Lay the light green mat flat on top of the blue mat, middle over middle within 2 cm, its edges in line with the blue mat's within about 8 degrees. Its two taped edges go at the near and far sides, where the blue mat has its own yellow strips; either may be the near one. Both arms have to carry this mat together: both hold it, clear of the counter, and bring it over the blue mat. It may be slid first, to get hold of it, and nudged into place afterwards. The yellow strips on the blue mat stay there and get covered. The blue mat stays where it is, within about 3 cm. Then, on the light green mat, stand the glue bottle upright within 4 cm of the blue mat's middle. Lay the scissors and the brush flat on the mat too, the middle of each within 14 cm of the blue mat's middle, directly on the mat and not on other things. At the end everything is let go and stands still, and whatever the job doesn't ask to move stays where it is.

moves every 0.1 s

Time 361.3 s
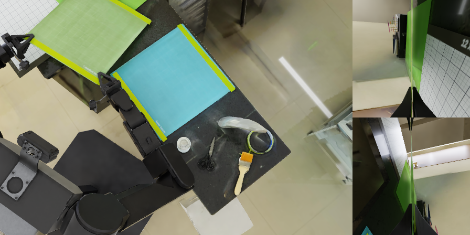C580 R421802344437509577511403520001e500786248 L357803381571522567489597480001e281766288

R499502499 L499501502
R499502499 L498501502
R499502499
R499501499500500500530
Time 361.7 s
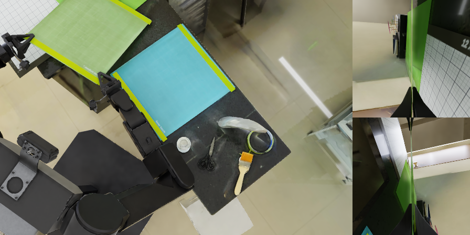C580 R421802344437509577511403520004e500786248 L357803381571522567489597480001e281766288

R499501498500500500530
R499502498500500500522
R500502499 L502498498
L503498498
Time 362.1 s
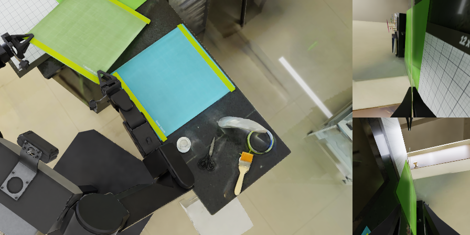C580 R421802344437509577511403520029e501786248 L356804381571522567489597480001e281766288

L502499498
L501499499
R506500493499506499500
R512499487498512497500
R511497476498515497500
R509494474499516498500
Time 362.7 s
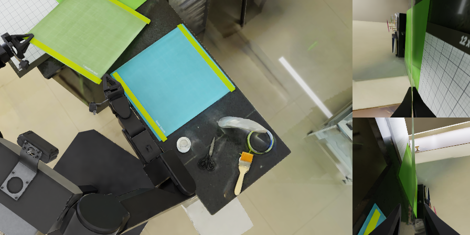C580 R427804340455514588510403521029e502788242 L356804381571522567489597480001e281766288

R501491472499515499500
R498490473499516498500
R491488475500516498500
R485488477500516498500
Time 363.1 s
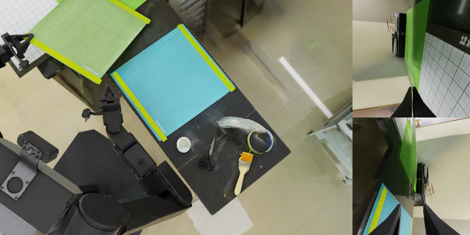C580 R431803330482519597508403521029e498793234 L356804381571522567489597480001e281766288

R478491485499516499500
R470489493500515500500
R468490504500515500500
R468495509499515499500
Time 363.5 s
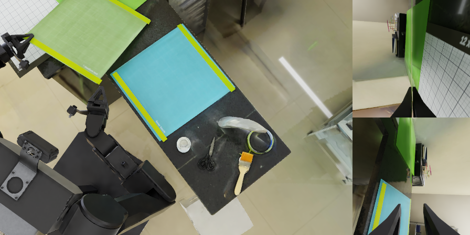C580 R424799329508520598510402519029e483801237 L356803381571522567489597480001e281766288

R470498514498516498500
R474504516497517498500
R484507521498510499500
R492509524498503500500
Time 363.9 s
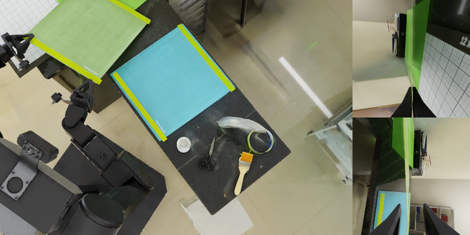C580 R415799335525521595512402519029e466806245 L356803381571522567489597480001e281766288

R501509519
R506505518
R504502516
R502500515
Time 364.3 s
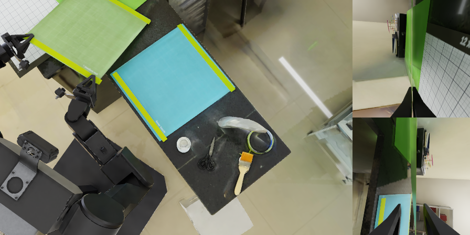C580 R417802340527522594510402520029e466805248 L356803381571522567489597480001e281766288

R501499512
R501499509
R500499507
R499498506
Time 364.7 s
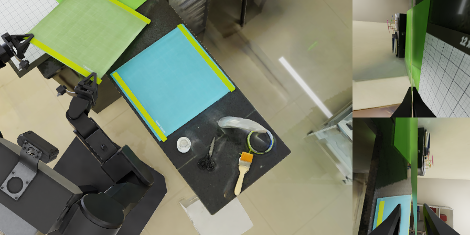C580 R418803342527522594509402520029e466804249 L356803381571522567489597480001e281766288

R498498505e501496508
R498497504500500501471e501497508
R498497504500500500471
R497499502500500500484
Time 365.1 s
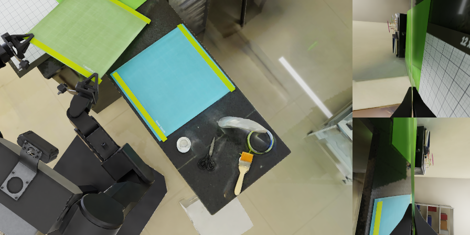C580 R419802343528522594510403520001e466804250 L356803381571522567489597480001e281766288

R497499502
R497499502
R497498501
R497496501503500499500 L500498500503500499499
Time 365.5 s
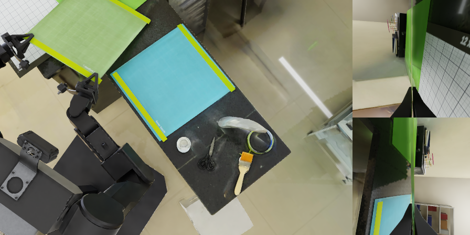C580 R418802344528522593511402519001e466804250 L356803381571521567489597481001e282767288

R497494501507500497500 L500495501507500497499
R498494500508499495500 L500496500507499495499
R499496500507499495500 L499498500506499495499
R500496500505499497500 L501499500504500497499
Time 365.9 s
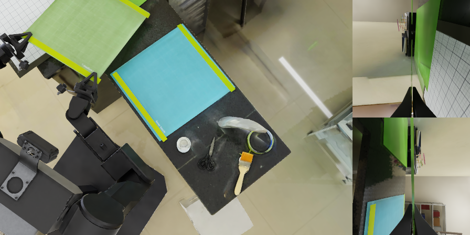C580 R418801344529512595506401510001e466804251 L355800381571511569494599490001e283769286

hold
hold
hold
hold
hold
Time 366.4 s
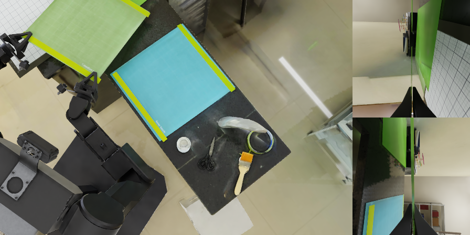C580 R418801344529511595506401509001e467803251 L356800382571510570494599491001e283770286

hold
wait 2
R509501492500501500500 L511501495499501500499
R517501484499503500500 L522501490499503500499
R524499477500504501500 L534499485500505500499
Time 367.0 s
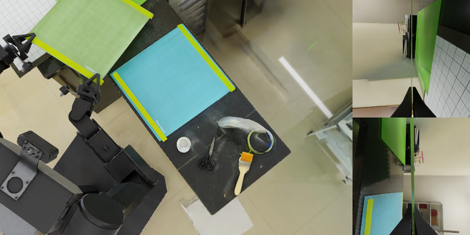C580 R422800341531510595505401509001e470803248 L360801380572510568494599491001e284772287

R527498474500505502500 L538498483500506500500
R527499474500505502500 L538497482500506500500
R527497474500505502500 L538496483500506499499
R528498474500505502500 L538496483500506499500
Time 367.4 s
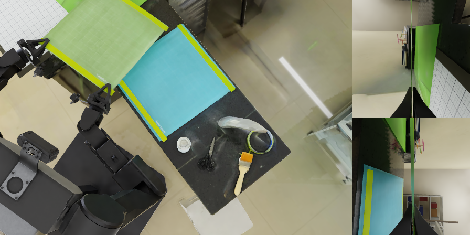C580 R433801332537511592505401509001e477804239 L374801375577511563493599491001e287775289

R527498475500505502500 L538497483500506499500
R527499475500505502500 L538497482500506500500
R528498475500505502500 L538497482500505500500
R527498475500505502500 L538496482500505499500
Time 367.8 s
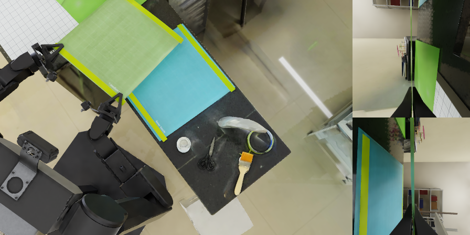C580 R444801323543511590506401509001e484802229 L388802370580512558492599491001e292780292

R526498475500505502500 L538497482500506499500
R527499475499505502500 L538498482500506500500
R527499476499505502500 L537497483500505500500
R526499477500505502500 L537498482500505499499
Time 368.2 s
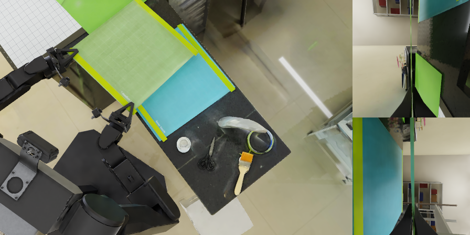C580 R455801315548511587507401508001e491800220 L402802365584512553491599491001e299785296

R527500476500505502500 L537498482499505499499
R526500476499505502500 L537499482499505499499
R526499477499504502500e508492469 L537497482500506499499
R526499477499504502500e507491469 L537498482500506500499
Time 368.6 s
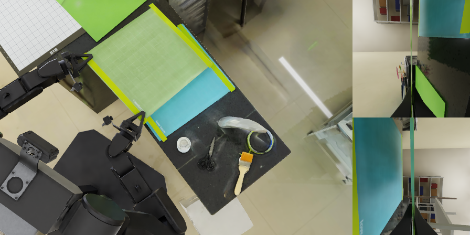C580 R466801306553511584507401509001e496796210 L416802360587513548490599491001e307790300

R525501476499505502500 L537498482500506500499
R525500478500505502500 L535499482499505499499
R523501481500504502500 L532501483499504499499
R519503483499503502500 L527503484499503500500
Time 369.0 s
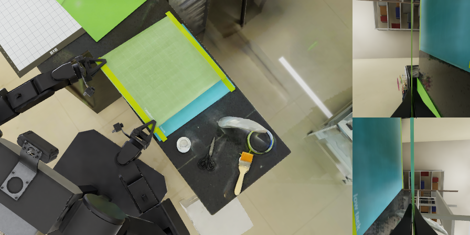C580 R476802299557511581509401508001e500791201 L429802355589513543490599492001e315795303

R516503487 L521505487
R510503491 L514504490499502500500
R507506493499502501500 L511507492
R505508494 L509510494499502500500
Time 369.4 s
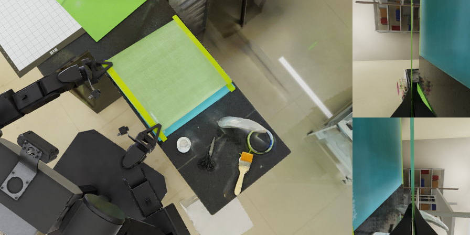C580 R480802296559512580509401508001e502789197 L434802353590512542490599493001e319797304

R505510494 L509512494
R505510495498502501500 L508511493498502501500
R504509495 L506511494
R504508496 L507509495
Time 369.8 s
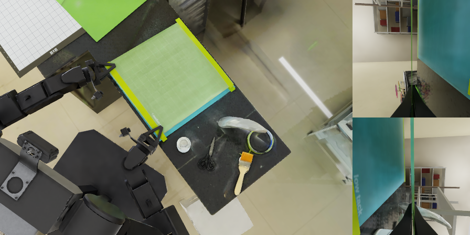C580 R481805295560512579510401508001e502788196 L436805352590513541489599492001e321798304

R504509496499502500500 L507511494498502500500
R504507496 L506509494
R502505497 L504506495
R501502498 L502504495
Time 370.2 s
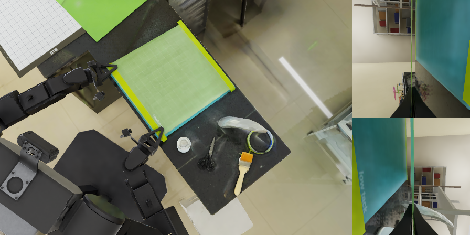C580 R482807294560513579510401509001e502788195 L437807352591513540489599491001e322798304

R501501499 L502503496
R501501499 L502503496
R501501499 L502503496
R500501499 L502502496
L501502497
L501500497
L501501497
L501501497
L501500497
L501500498
L501500498
L501500498
L501500498
L501500498
L501500498
R501504500 L501504497
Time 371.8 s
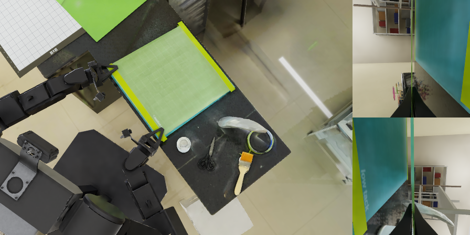C580 R482807294561513578510401509001e501788195 L438808352591514539489599491001e322798304

R502508500501499501500 L501508496500499500500
R501509500 L501510496
R500508499 L500509496
R500505500 L499507497
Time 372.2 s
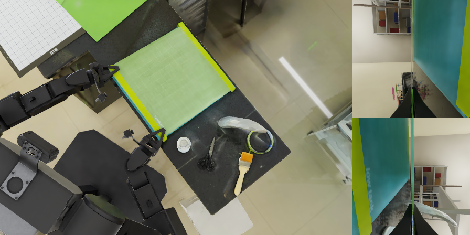C580 R483810294560513579511401508001e501789194 L439810352591513540489599492001e323799303

R499504500 L498506497
R499500501499500501514 L498502498499500501514
R499497501498500502512 L499499498498500503512
R499500501494500509521 L498500499494500509521
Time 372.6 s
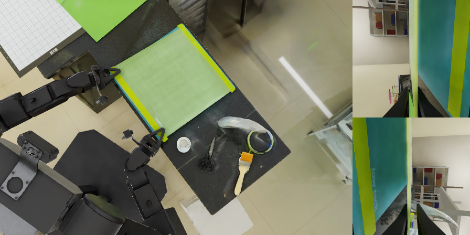C580 R482812293559519578514402513013e501789194 L440813348591520537484598487013e324799304

R500502500490500515513 L495499505491499513513
R502500501491500515512 L495497510492499513512
R505500502492501514506 L494498513493499513505
R506505499490501513500 L492502512493498515500
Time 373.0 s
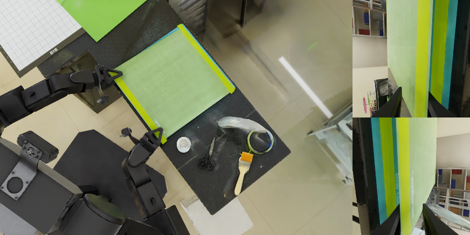C580 R479817293551546573537412529027e503788195 L440818347584545530464588470026e327798309

R505505498489501513500 L491502512492498515500
R499498494494501507500 L487495506497498507500
R493493490 L480493503501497502500
R492497490 L480497501501497501500
